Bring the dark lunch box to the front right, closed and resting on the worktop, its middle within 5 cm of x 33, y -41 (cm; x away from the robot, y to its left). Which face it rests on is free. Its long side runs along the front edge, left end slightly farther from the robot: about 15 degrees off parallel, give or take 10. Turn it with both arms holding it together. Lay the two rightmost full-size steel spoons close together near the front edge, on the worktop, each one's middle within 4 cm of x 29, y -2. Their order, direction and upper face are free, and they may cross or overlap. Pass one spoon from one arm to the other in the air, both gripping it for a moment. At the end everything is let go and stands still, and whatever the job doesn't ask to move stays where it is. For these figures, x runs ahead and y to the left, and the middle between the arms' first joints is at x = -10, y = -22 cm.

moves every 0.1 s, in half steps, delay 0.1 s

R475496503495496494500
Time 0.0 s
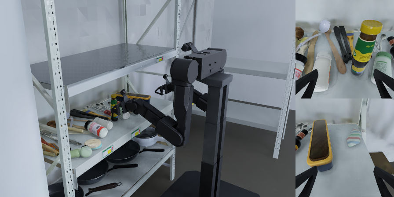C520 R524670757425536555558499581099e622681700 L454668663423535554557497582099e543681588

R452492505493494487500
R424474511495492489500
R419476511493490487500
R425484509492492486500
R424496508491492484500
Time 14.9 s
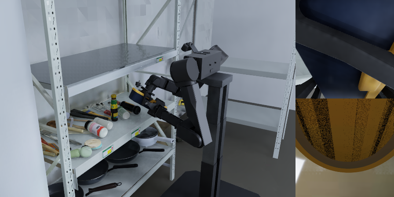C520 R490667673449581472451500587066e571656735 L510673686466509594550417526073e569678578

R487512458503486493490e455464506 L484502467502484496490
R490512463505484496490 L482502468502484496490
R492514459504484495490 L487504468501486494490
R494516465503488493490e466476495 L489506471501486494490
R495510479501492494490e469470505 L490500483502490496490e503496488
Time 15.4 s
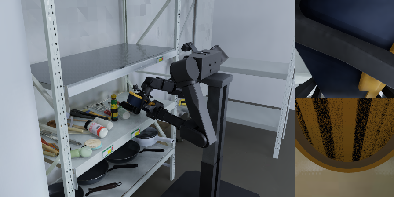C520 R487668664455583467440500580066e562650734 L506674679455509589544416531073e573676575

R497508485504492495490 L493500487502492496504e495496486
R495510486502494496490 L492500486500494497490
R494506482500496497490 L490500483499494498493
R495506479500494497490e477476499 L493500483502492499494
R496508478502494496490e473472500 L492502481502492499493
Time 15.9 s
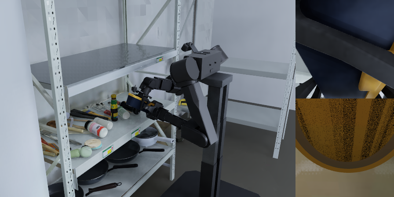C520 R487669661459584465436501577066e557646735 L505674677450509586540414532073e574675573

R494508482503494498490 L491502484500494497490e497496485
R496508488 L495502489e493498487
R499508491 L497502490
R499508496 L498500494500498500504
R499506496 L498500494
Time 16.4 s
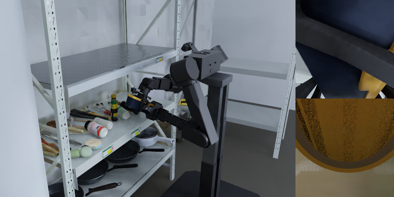C520 R486669659460585465434500575066e554642735 L504673676448508585539414532073e575675572

R500506497 L498502494499498498490
R500506497 L498500494
R500506497 L498500494500500500504
R500506497 L499500496
R500506500 L500502497498500501490
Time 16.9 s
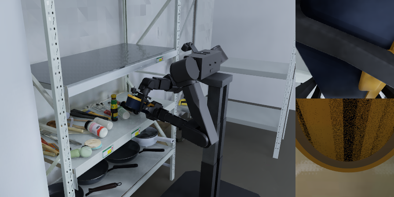C520 R486669658461585465434500575066e554642735 L504673675448508585539414532073e575675572

R500506500
R500504500
L500500500500500500504
hold
L500500500500500500490
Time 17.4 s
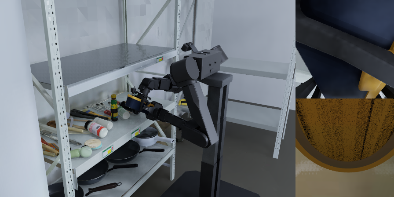C520 R486669658461585465434500575066e554642735 L504673675447508585539414532073e575675572

hold
R500504503
L500500500500500500504
R501504502
L500500500500500500490
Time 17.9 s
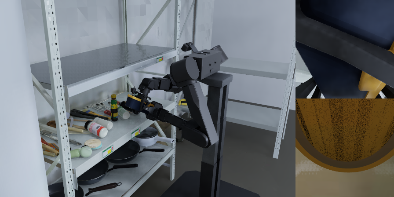C520 R486669658461585465434500575066e554642735 L504674675447508585538414532073e575675572

hold
hold
L500498500500500500528
L500498500500500500528
L500498500500500500520
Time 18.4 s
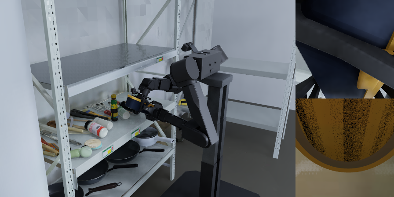C520 R486670659460585466434499575066e554643734 L504674675447508585538414532096e575675572

R502494496
R502494496
R503496498
R502496499
R495494506 L506496491
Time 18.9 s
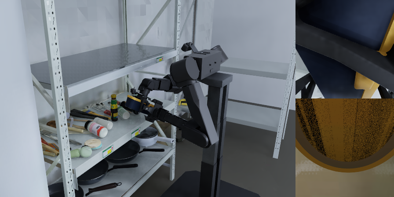C520 R486670659461585466434500575066e554642735 L504674675447508585538414533099e575674571

R488492514 L512494482
R474490529 L521492468
R460486544e488458524 L524492458
R451482558504506502490e487450529 L523490456
R451484562507504503490 L521488460
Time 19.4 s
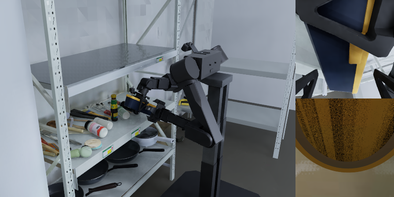C520 R482668662462585464433501574066e554640737 L509672668447509585538414533099e579671566

R486494559 L508492474495502506500
R513496569504504499490 L499494488490504510500
R530494579506504501490 L494496495485506513500
R536484567 L493492497485506513500
R541480557 L490490500488508514500
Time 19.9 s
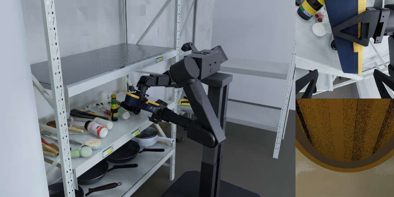C520 R485670678463587467434501575066e560635746 L510671664449514585545420540099e579668561

R527484537 L492488503494506509500
R527490540500500500490e533478535 L491492501493504510500
R534490544e538476539 L494492502488506514500
R543492563506498501490 L494492502486508515500
R525490551506500501490 L495490504494506509500
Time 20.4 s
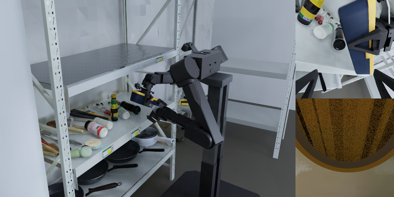C520 R495670690465587467434502575066e571632755 L509670664451518586554430546099e575668559

R520486542504498502490 L495492504493504507460
R526484546504496502490 L495494504488506511460
R533490570506500501490 L495488504488508514460
R518488559506504501490 L494490502493506510460
R514488549506500501490 L495490504493506510468
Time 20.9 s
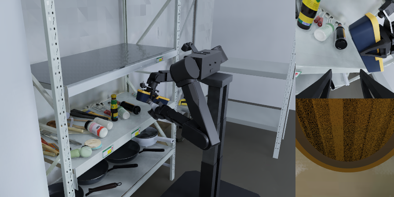C520 R503673703468590470434502576066e582629762 L508669663453522586561438549033e571669558

R520490548506496501490 L495494504488506511483
R527496572509500499490 L492490503488508514500
R518496559506502498490 L495490504493506510500
R510504552509502496490 L494492502493506510500
R513514555511500492490 L497494502488506511500
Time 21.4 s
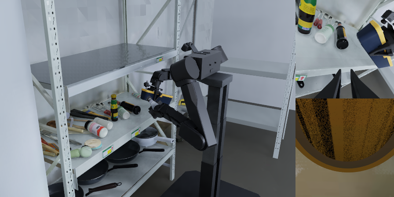C520 R509674712472592472431501573066e590625766 L507669663455527585568448552016e567669557

R521524574515502489490 L494492502486508515500
R513516562510506493490 L496490505494506509500
R502528548516504488490 L483492517498504504500
R498546538523500484490e466486497 L473494532498502504500
R491540529518500487490e465484496 L472492530e475524538
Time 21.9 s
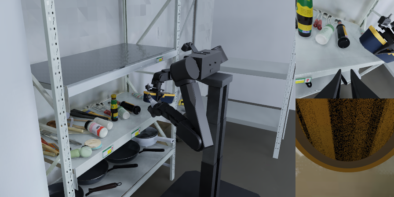C520 R514683722483597482432502573066e590623767 L504667665456530585573458553016e561671559

R491540531518500487490 L468502538497502502500
R489548535523502484490 L458506548494502502500
R488542528519502486490 L454494548
R487532519511500492490 L458494550498500504500
R490526524511500495490e470482497 L459508552493502500500
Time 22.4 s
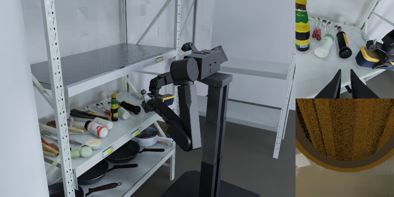C520 R514693726496600493431502573066e583623765 L495666673456532584576464554016e550676569

R492522523510502497490e473478497 L462502550
R490510517509500499490 L458496550497502502500
R491508511 L460508554490504500500
R491508511 L461504553494502502500
R493506510 L457498553493502500500
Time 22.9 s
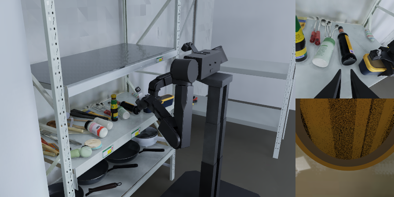C520 R514697728498600497432501573066e579621764 L484665685456535583578469554016e538679580

R493506510e484482499 L462512557485504496500
R493506510e483480500 L463506551489504498500
R497508510503500498535 L463500554489504498500
R499506508503502498535 L462514557479506495500
R500504507502502499527 L467510553485506496500
